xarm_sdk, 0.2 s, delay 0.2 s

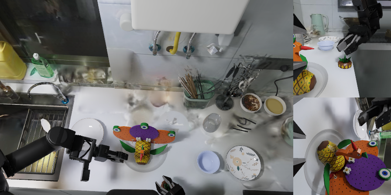R 215 -112 92, 65 57 -50, 66 -75 0, 34. L 297 64 160, -9 -94 -34, -2 34 -94, 49. Camera 52 -26 1252, 45 0 -89, 5 -100 2
right.set_servo_cartesian([214.6, -112.2, 92.3, -180.0, -60.2, 41.3])
right.set_gripper_position(274)
left.set_servo_cartesian([297.1, 63.9, 160.0, -110.0, -2.7, 175.3])
left.set_gripper_position(394)

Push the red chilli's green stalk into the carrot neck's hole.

right.set_servo_cartesian([214.7, -112.2, 92.5, -180.1, -60.3, 41.5])
right.set_gripper_position(282)
left.set_servo_cartesian([293.2, 75.2, 164.3, -110.2, -2.5, 175.1])
left.set_gripper_position(400)
